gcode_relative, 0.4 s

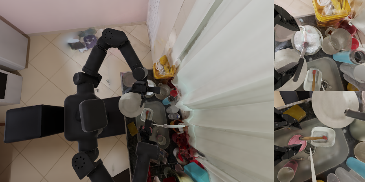R 359 -153 217, 9 23 -97, 93 -36 0, 50. L 398 157 319, 24 10 -97, -25 -96 -16, 100. Camera 297 -35 1223, 3 21 -98, 99 -12 0

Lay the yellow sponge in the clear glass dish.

T1 G91 G1 X-10.2 Y-32.4 Z28.6 A4.6 B-2.3 C-7.4 S49.8
T2 G91 G1 X-32.5 Y-33.2 Z-1.4 A-2.8 B-1.0 C-7.1 S99.6
